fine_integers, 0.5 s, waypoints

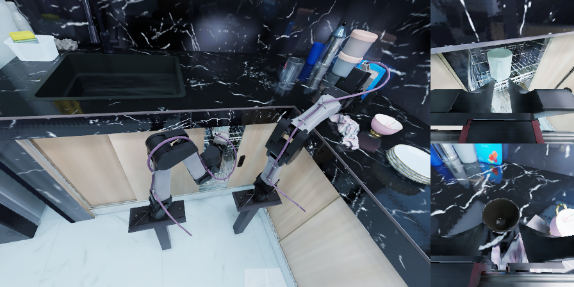R 174 -601 47, 41 -88 -24, -91 -43 0, 87. L 249 -79 -187, 91 -38 16, -39 -92 -1, 33. Camera -331 150 416, 65 -24 -72, -22 -97 11
17391,-60120,4702,17361,-11006,13613,8655,24885,-7858,-18662,18253,-3794,21527,3330

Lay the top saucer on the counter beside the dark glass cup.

13116,-55422,7243,15518,-12821,14505,4512,24908,-7837,-18660,18266,-3777,21533,3416
